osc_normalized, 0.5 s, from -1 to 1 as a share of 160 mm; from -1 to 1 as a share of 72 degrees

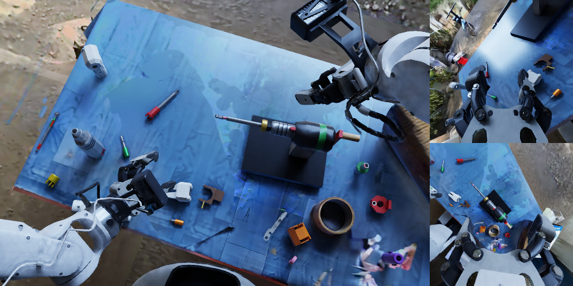R 535 -148 360, 41 28 -87, 72 -69 11, 119. L 382 128 142, 80 -47 -37, -60 -62 -51, 66. Camera 232 -15 857, 30 5 -95, 17 -98 0

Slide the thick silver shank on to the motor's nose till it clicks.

[0.000, 0.000, 0.000, 0.000, 0.000, 0.000, -1.00, -0.043, 0.683, -0.145, -0.279, 0.022, 0.280, -0.11]
